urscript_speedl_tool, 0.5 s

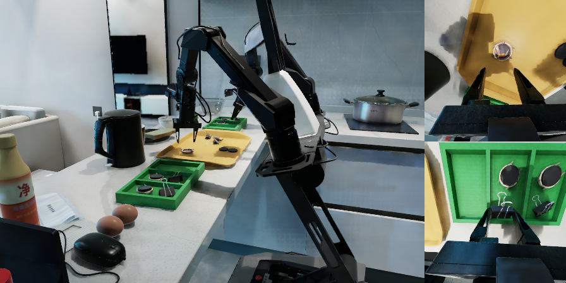R 115 325 1561, -39 91 13, 34 2 94, 42. L -100 327 1134, -8 98 18, 98 4 19, 54. Camera 389, 0 28 96, 100 0 0

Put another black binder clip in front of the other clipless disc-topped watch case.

speedl(in_tool([0.000, 0.024, 0.000, 0.00, -0.01, -0.07]), a=5) # right
rq_move(178) # right
speedl(in_tool([0.028, 0.006, 0.004, -0.01, -0.03, 0.04]), a=5) # left
rq_move(116) # left
